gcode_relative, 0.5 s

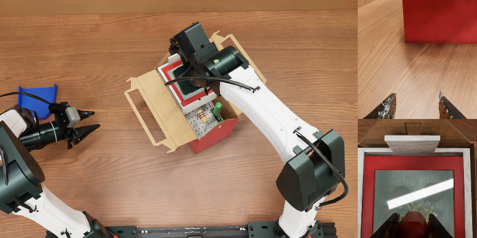R 405 1 185, 40 22 -89, 46 -89 -1, 22. L 320 272 98, 39 -85 -35, -91 -42 1, 39. Camera 29 36 910, 33 -1 -94, -3 -100 0

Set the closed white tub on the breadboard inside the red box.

T1 G91 G1 X0.7 Y1.0 Z-7.5 A-0.1 B-0.3 C-0.3 S0.0
T2 G91 G1 X0.0 Y0.0 Z0.0 A0.0 B0.0 C0.0 S39.8
